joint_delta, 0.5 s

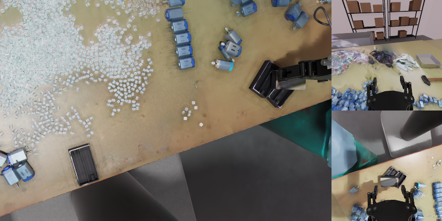R joints 103 82 -130 -122 -18 -33 66, 219 -321 68, -15 4 -99, 30 96 0, 68. L joints -11 16 -1 -116 -18 52 0, 570 232 254, 96 -13 -26, -14 -99 -1, 70. Camera 346 94 694, -16 -26 -95, -27 -91 30

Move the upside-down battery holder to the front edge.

R476494498501482527479502
